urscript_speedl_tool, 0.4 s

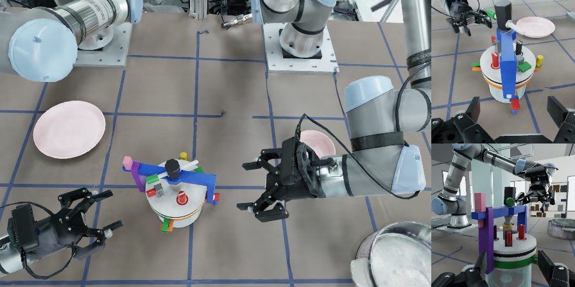R -180 650 212, 90 0 44, 44 0 -90, 70. L 87 613 252, -79 60 12, 16 1 99, 88. Camera 801, 5 86 50, 100 -5 0

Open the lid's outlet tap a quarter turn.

speedl(in_tool([0.000, 0.001, -0.019, 0.00, 0.00, 0.00]), a=5) # right
rq_move(0) # right
speedl(in_tool([-0.001, 0.000, -0.016, 0.00, 0.00, 0.00]), a=5) # left
rq_move(0) # left
